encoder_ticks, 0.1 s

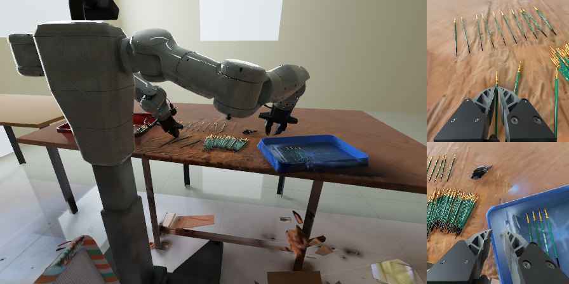R joints -156 -35 158 -93 34 52 57, 230 -583 90, 40 13 -91, 1 -99 -14, 21. L joints 1 -92 31 -107 -140 -20 69, 326 -124 11, 51 -16 -84, -28 -96 1, 3. Camera -618 -468 416, 90 14 -40, 16 -99 0
273,1655,3844,995,2436,2640,2694,21,2063,1003,2402,835,454,1822,2831,3

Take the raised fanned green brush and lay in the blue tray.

324,1663,3809,976,2522,2721,2688,22,2047,1007,2396,823,436,1825,2831,0
